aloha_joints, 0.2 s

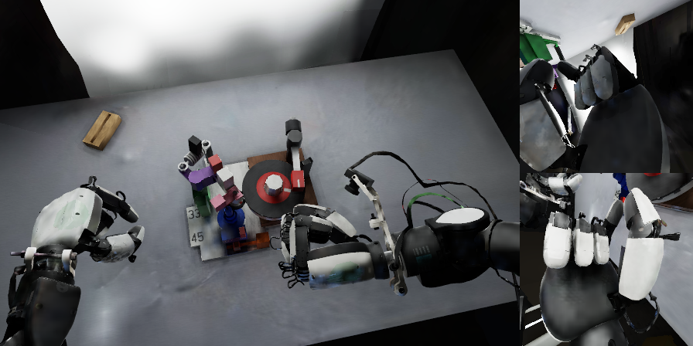R joints -52 -56 55 -64 49 -108, 379 -61 127, 56 30 -77, 41 -91 -6, 5, tips 44 88 65, 45 57 70, 27 74 4, 40 74 -9, 51 73 -27. L joints 55 -49 44 -60 -57 72, 414 192 106, 30 -86 -41, 95 31 5, 7, tips 36 -89 66, 34 -54 67, 12 -75 5, 24 -77 -10, 38 -77 -26. Camera 224 18 640, 42 -7 -90, -16 -99 0
[0.954, -0.858, 0.762, -1.045, -0.993, 1.249, 0.07, 0.036, -0.089, 0.066, 0.034, -0.054, 0.067, 0.012, -0.075, 0.005, 0.024, -0.077, -0.010, 0.038, -0.077, -0.026, -0.904, -0.979, 0.956, -1.124, 0.864, -1.879, 0.05, 0.044, 0.088, 0.065, 0.045, 0.057, 0.070, 0.027, 0.074, 0.004, 0.040, 0.074, -0.009, 0.051, 0.073, -0.027]

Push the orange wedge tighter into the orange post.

[0.900, -0.990, 0.742, -1.221, -1.121, 1.305, 0.00, 0.036, -0.085, 0.064, 0.034, -0.058, 0.066, 0.012, -0.075, 0.005, 0.024, -0.077, -0.010, 0.038, -0.077, -0.026, -1.006, -1.158, 1.168, -1.156, 1.003, -2.025, 0.00, 0.044, 0.085, 0.064, 0.045, 0.060, 0.069, 0.027, 0.074, 0.004, 0.040, 0.074, -0.009, 0.051, 0.073, -0.027]
